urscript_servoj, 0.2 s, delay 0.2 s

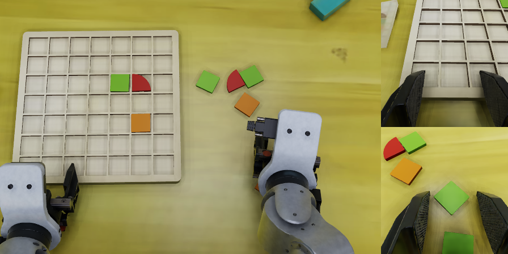R joints -10 -12 12 -19 36 47 -38, 316 -138 13, 80 -9 -60, -12 -99 0, 44. L joints 5 47 -26 -29 -52 18 40, 263 164 16, 84 1 -55, 2 -100 0, 53. Camera 100 -19 705, 31 0 -95, 1 -100 0
servoj([-0.1802, -0.2107, 0.2039, -0.3301, 0.6314, 0.8156, -0.6638]) # right
rq_move(118) # right
servoj([0.0796, 0.8183, -0.4610, -0.5074, -0.9077, 0.3059, 0.7031]) # left
rq_move(90) # left

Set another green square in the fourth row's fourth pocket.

servoj([-0.1619, -0.2066, 0.2266, -0.2922, 0.5998, 0.7510, -0.6427]) # right
rq_move(174) # right
servoj([0.0909, 0.8215, -0.4819, -0.4924, -0.9255, 0.3362, 0.7002]) # left
rq_move(92) # left
